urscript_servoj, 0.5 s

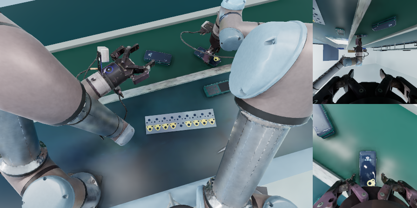R joints 87 -55 93 -129 -89 124, 660 -206 5, 0 0 -100, 80 -60 0, 87. L joints 57 -60 143 -262 -103 1, 478 85 244, 69 -72 0, 72 69 -1, 88. Camera 74 -1 748, 39 6 -92, 8 -100 -3
servoj([1.5142, -0.9516, 1.6205, -2.2451, -1.5609, 2.1676]) # right
rq_move(2) # right
servoj([1.0004, -1.0440, 2.4907, -4.5792, -1.8039, 0.0129]) # left
rq_move(0) # left

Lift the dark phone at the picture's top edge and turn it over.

servoj([1.5140, -0.9494, 1.6266, -2.2532, -1.5609, 2.1674]) # right
rq_move(116) # right
